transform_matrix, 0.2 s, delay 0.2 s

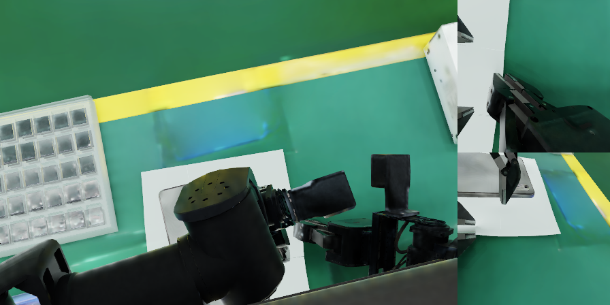R 231 -105 28, 39 54 -74, -3 -80 -60, 9. L 245 -57 33, 1 -24 -97, -100 -6 0, 70. Camera 152 29 907, 24 -5 -97, -21 -98 0
right matrix: 0.919 -0.032 0.392 0.231 -0.259 -0.800 0.541 -0.105 0.297 -0.599 -0.744 0.028; gripper: 0.009
left matrix: 0.062 -0.998 0.013 0.245 -0.968 -0.063 -0.242 -0.057 0.242 0.002 -0.970 0.033; gripper: 0.070

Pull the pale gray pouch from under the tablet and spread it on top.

right matrix: 0.916 -0.031 0.399 0.233 -0.255 -0.813 0.524 -0.112 0.308 -0.582 -0.753 0.026; gripper: 0.000
left matrix: 0.059 -0.998 0.012 0.245 -0.968 -0.060 -0.244 -0.060 0.244 0.002 -0.970 0.033
